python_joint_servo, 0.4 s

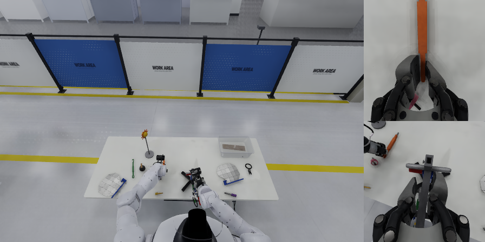R joints -66 -65 43 -117 -73 33 48, 462 -37 204, 82 31 -48, 35 -94 0, 28. L joints 30 -67 -23 -52 24 25 -41, 596 217 16, 48 -1 -88, 1 -100 1, 8. Camera -101 44 1323, 70 2 -71, 3 -100 0
right.servo_j([-1.150, -1.140, 0.750, -2.035, -1.265, 0.579, 0.839])
right.gripper.move(0.028)
left.servo_j([0.520, -1.176, -0.403, -0.902, 0.414, 0.428, -0.718])
left.gripper.move(0.008)

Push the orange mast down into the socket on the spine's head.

right.gripper.move(0.027)
left.servo_j([0.504, -1.136, -0.398, -0.984, 0.419, 0.470, -0.765])
left.gripper.move(0.000)
